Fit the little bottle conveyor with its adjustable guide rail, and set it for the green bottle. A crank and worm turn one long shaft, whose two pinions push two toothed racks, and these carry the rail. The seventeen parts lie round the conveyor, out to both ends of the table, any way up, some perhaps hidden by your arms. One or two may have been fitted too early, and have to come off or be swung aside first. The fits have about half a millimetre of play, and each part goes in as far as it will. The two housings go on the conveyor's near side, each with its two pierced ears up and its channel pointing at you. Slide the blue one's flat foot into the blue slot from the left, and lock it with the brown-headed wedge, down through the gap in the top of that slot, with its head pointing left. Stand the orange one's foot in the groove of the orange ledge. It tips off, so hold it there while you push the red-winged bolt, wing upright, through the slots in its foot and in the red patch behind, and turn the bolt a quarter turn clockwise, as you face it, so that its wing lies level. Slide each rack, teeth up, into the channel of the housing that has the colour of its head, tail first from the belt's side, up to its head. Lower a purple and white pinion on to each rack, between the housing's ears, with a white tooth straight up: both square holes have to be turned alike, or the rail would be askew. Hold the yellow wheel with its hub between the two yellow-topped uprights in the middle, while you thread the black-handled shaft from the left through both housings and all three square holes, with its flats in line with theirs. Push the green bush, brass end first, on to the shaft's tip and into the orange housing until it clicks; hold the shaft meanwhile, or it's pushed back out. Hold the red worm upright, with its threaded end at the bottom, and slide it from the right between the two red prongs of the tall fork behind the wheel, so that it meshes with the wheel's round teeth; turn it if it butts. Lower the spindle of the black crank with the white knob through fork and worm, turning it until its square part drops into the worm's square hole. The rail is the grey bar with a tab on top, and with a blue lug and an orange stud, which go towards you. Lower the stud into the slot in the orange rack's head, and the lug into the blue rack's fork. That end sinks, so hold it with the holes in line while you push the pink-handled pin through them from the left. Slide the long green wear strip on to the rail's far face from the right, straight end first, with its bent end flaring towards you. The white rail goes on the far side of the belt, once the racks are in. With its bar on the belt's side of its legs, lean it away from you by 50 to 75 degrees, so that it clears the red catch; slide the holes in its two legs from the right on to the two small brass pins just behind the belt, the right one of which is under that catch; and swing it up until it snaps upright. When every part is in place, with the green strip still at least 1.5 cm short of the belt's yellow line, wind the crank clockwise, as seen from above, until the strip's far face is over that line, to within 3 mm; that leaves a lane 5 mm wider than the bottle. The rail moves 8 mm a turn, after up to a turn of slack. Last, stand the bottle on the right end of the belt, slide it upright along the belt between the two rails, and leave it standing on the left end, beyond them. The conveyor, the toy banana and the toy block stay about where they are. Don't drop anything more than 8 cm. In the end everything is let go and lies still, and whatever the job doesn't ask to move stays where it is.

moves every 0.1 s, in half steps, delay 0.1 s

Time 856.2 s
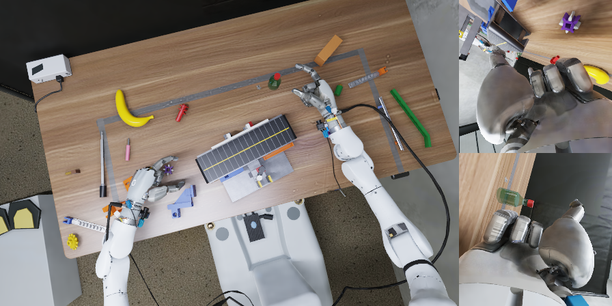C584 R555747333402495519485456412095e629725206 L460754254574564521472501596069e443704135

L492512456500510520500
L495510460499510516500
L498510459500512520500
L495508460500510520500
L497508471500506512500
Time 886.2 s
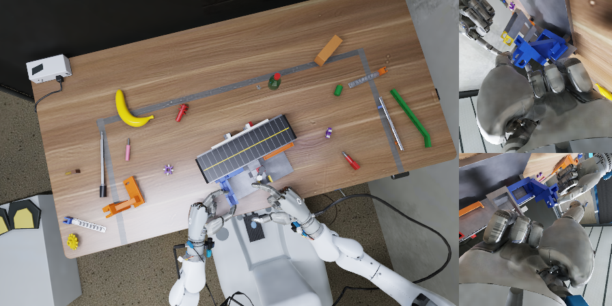C584 R523748235406534505503524403095e647723160 L503750236583526550449499586038e469717106

hold
L491498492
L482496488
L484498489
L488500490
L488500490
L485498491
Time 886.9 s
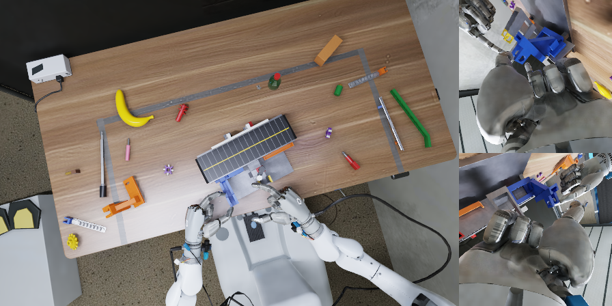C584 R523748235406534505503524403095e647723160 L500749235583526550449499586038e468716105

L486498489
L486498489
L488500490
L493500495
L496502497
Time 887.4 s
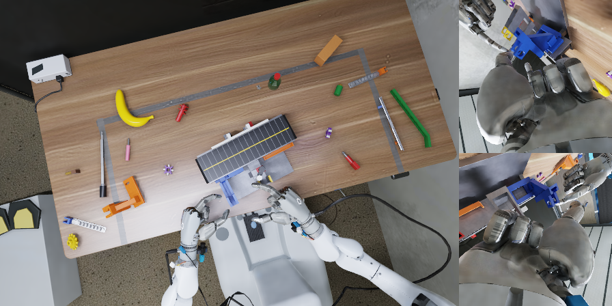C584 R523748235406534505503524403095e647723160 L497748233583526550449498586038e466714104

L498502498
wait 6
L486510510499494514505
L474518517501488529505
L470516521502484533506
L472516519500484531505
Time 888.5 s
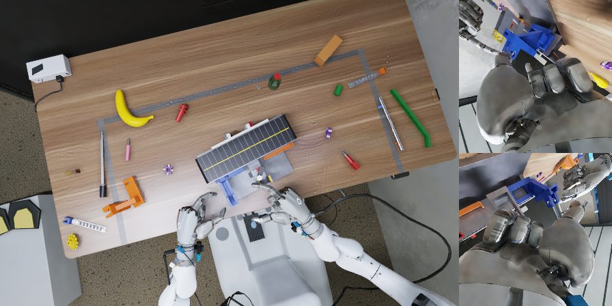C584 R523748235406534505503524403095e647723160 L493751235576537554445491583043e466714103

L474516519500482531506
L474516519502482533505
L480514519502484533506
L480514521500484531505
L484512521500484531500
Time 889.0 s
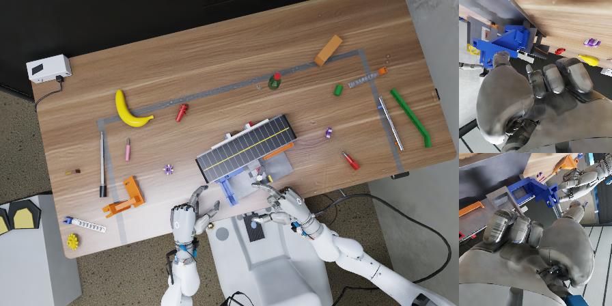C584 R523748235406534505503524403095e647723160 L487756240553557563439473575051e469714101

L486512520502484531500
L494512519502484531500
L496514522502484531500
L500508522502484531500
L500508522502484531500
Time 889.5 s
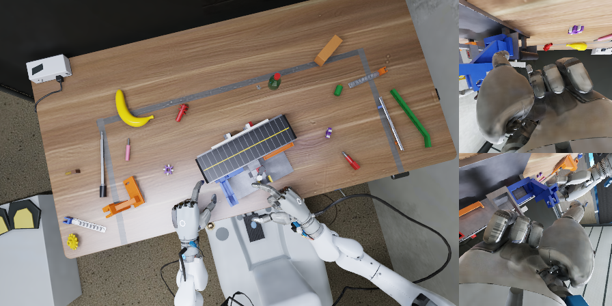C584 R523748235406534505503524403095e647723160 L484761244524569568441454567053e475717100

L504506523503486527500
L502504521504488523500
L501500516503492515500
L504502513500494508500
L508502512501496506500
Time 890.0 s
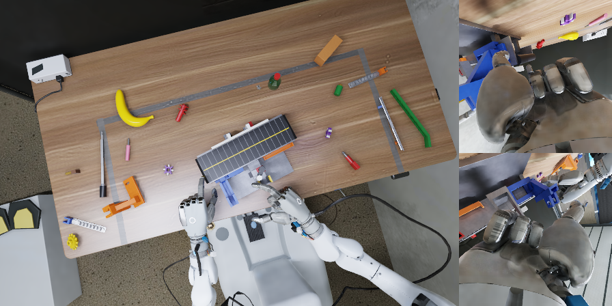C584 R523748235406534505503524403095e647723160 L484763248502571571446441560053e481721103

L514502513501496506500
L512502514501496506500
L510502512
L505502507
hold
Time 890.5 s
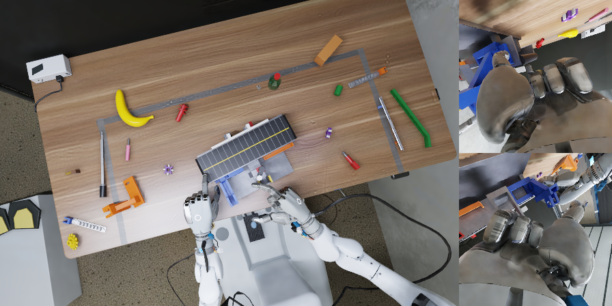C584 R523748235406534505503524403095e647723160 L486764250497571571447439559053e483723104

hold
hold
L513500509
L522498514
L530498516
L527498517
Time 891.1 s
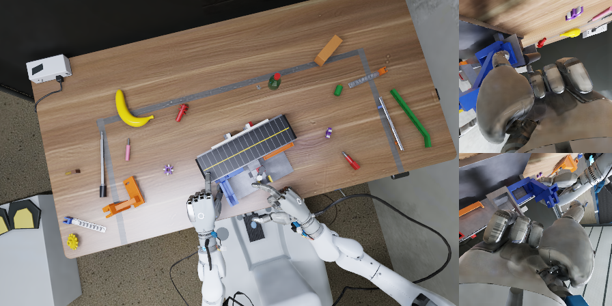C584 R523748235406534505503524403095e647723160 L489764252497571571447439559053e485724106

L518498512
L514498511
L516500511500498502500
L520500510
L513498507
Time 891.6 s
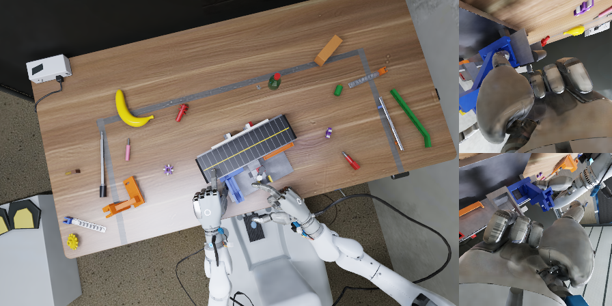C584 R523748235406534505503524403095e647723160 L494764254496571571447438559053e488726108

L509500506
L511500508
L515500509
L515500509
L511500506
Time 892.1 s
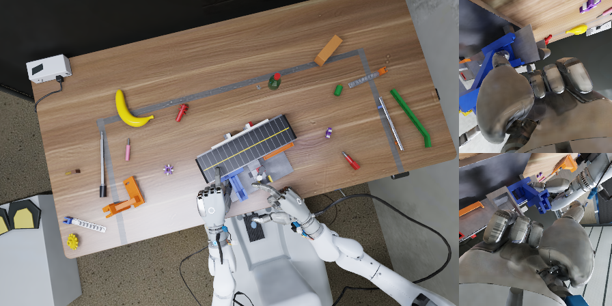C584 R523748235406534505503524403095e647723160 L496764256496571571447438558053e490727109

L506500503
hold
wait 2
L506500503
L511500504
L515500507
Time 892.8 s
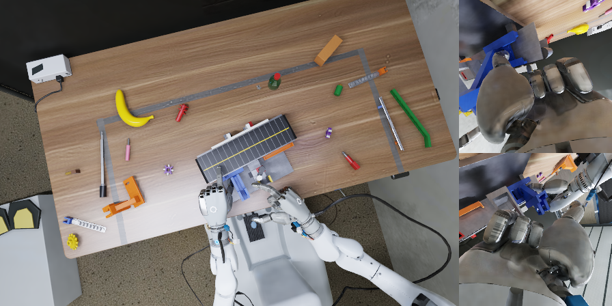C584 R523748235406534505503524403095e647723160 L498764256496571571447438558053e490727110

L513500507
L507500503
L506500501
L506500501
L506500501
L506500501
L506500501
L506500501
L506500501
L506500501
L506500501
L506500501
L506500501
L506498501
L497496493
L492494488
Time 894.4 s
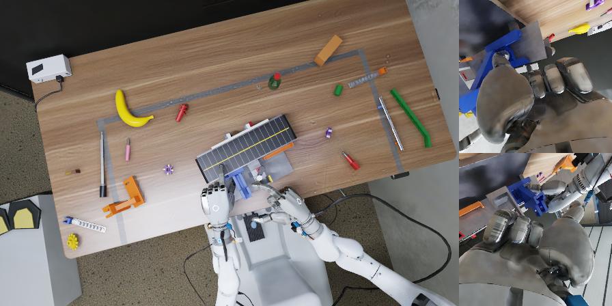C584 R523748235406534505503524403095e647723160 L499764257496571571447439558053e491727110

L492496488
L486490479
L484482468
L489488473
L497500485
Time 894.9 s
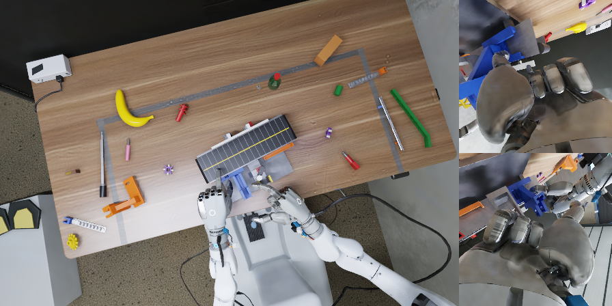C584 R523748235406534505503524403095e647723160 L497761253496570571447438558053e490726107

L499502496
L496500497
hold
hold
hold
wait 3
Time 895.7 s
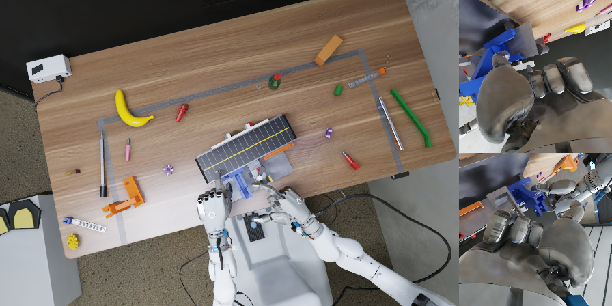C584 R523748235406534505503524403095e647723160 L496761252496571571447439559053e488724104

hold
L475478481493500507496
L451456460486500512500
L433466469482498517495
L436494486480500519500
L431504501480500519500
L456498504490500512500
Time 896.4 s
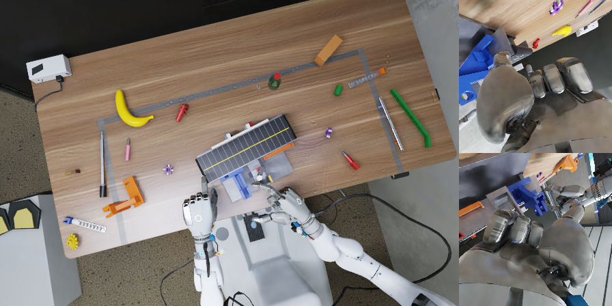C584 R523748235406534505503524403095e647723160 L483757248487579560453442566048e481719100

L458498508490500512496
L441504511485500515500
L422498516482500521500
L455496512489502514500
L457496512491502513496
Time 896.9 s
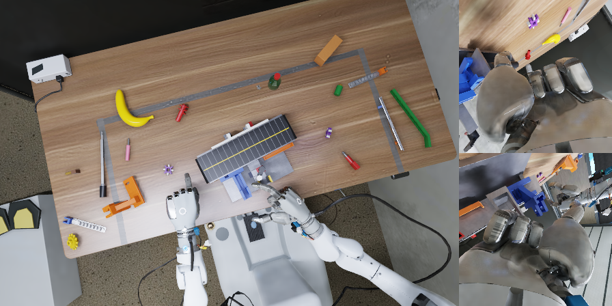C584 R523748235406534505503524403095e647723160 L467758249476584549461446574043e471716103

L443504511485500515500
L422502516482498519500
L453498513489500514500e461486523
L451500513489500514500e459484525
L439506513483500515500
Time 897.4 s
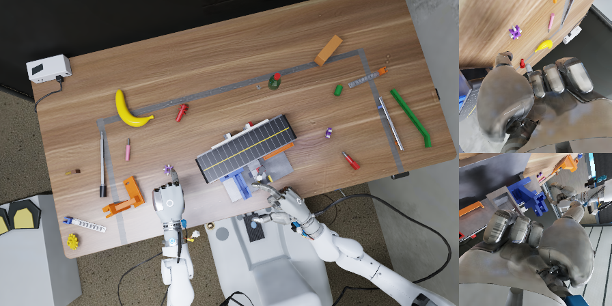C584 R523748235406534505503524403095e647723160 L456759251467586539466451580039e463713107

L421504518480500519500
L448496515489500514500
L448496515489500514500
L437504512485500515500
L417502517482498519500
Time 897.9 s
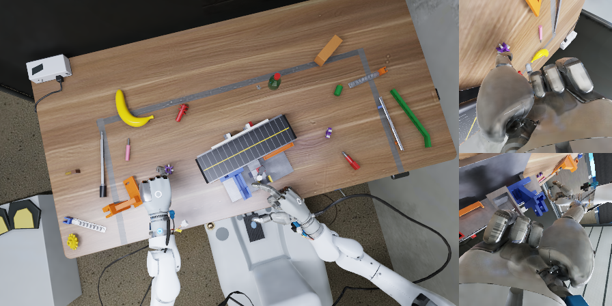C584 R523748235406534505503524403095e647723160 L443761253457586527471459586039e454710113

L444496514489498514500
L446494516489500514500
L438504515485500515500
L419502517482498519500
L446496514489500514500
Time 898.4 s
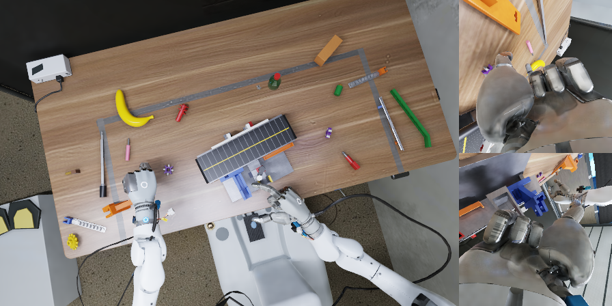C584 R523748235406534505503524403095e647723160 L427763255446583514475468591039e447706120

L446492516489500514500
L436502514484498517500
L419500517482498519500
L444490518491498513500
L441488519491498515500
